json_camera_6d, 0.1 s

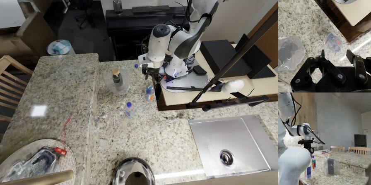R 76 -76 737, -4 49 87, 80 54 -27, 64. Camera 823, 1 -50 -87
{"arm": {"position": [0.076, -0.076, 0.737], "rotation": [0.601, -0.683, 0.414, 0.798, 0.538, -0.272], "gripper": 0.064}}

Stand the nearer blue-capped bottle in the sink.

{"arm": {"position": [0.081, -0.062, 0.735], "rotation": [0.607, -0.686, 0.400, 0.794, 0.533, -0.292], "gripper": 0.064}}
